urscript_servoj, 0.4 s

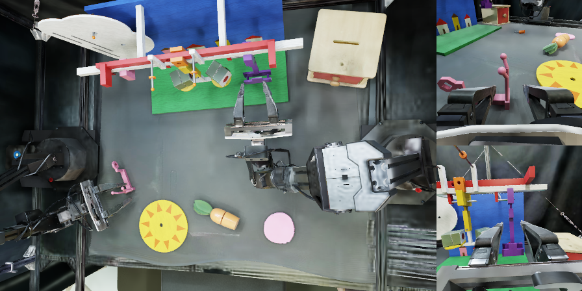R joints 7 28 35 -98 114 150, 158 -129 205, 91 4 42, 5 -100 0, 40. L joints -87 24 65 -111 -73 -1, -96 270 27, 38 -87 -31, -91 -41 1, 39. Camera 1 -209 875, 5 23 -97, 1 -97 -23
servoj([0.1174, 0.4802, 0.6076, -1.7074, 1.9874, 2.6223]) # right
rq_move(92) # right
servoj([-1.5256, 0.4262, 1.1278, -1.9421, -1.2814, -0.0151]) # left
rq_move(98) # left

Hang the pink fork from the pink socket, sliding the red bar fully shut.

rq_move(91) # right
servoj([-1.5267, 0.4309, 1.1272, -1.9474, -1.2832, -0.0132]) # left
rq_move(255) # left
